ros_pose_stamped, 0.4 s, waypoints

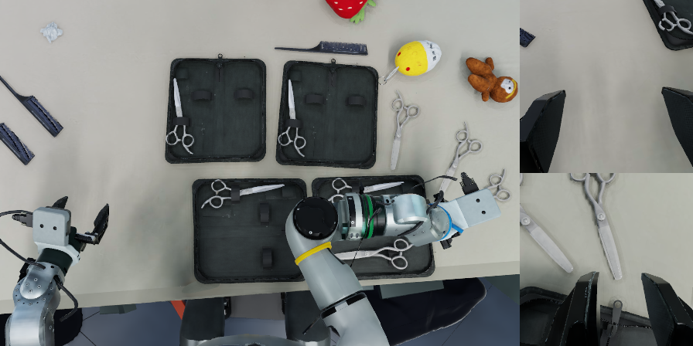R 191 -387 59, 9 -65 -76, -97 -24 10, 34. L 267 273 92, 81 -22 -54, -26 -97 0, 70. Camera 152 -9 845, 19 -4 -98, -9 -100 2
right_pose: {position: {x: 0.1906, y: -0.3870, z: 0.0591}, orientation: {x: 0.748, y: -0.565, z: 0.244, w: 0.248}}
right_gripper: {position: 0.0339}
left_pose: {position: {x: 0.2673, y: 0.2731, z: 0.0918}, orientation: {x: 0.871, y: -0.114, z: 0.475, w: 0.062}}
left_gripper: {position: 0.0703}

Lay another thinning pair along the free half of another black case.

right_pose: {position: {x: 0.2253, y: -0.4607, z: 0.0441}, orientation: {x: 0.805, y: -0.446, z: 0.312, w: 0.238}}
right_gripper: {position: 0.0347}
left_pose: {position: {x: 0.2672, y: 0.2731, z: 0.0917}, orientation: {x: 0.871, y: -0.113, z: 0.474, w: 0.061}}
